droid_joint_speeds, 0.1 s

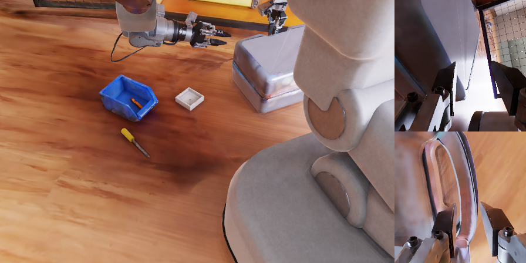R joints 16 74 -116 37 58 -6 -47, 595 -252 129, 1 6 -100, 100 -6 1, 25. L joints 0 -67 93 -34 -106 28 79, 483 19 253, -20 -94 -28, -34 -20 92, 35. Camera -350 484 867, 60 -26 -75, -40 -92 0

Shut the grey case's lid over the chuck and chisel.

[0.40, -0.10, -0.02, 0.35, -0.01, -0.12, -0.13, 0.75, 0.00, 0.00, 0.00, 0.00, 0.00, 0.00, 0.00, 0.66]
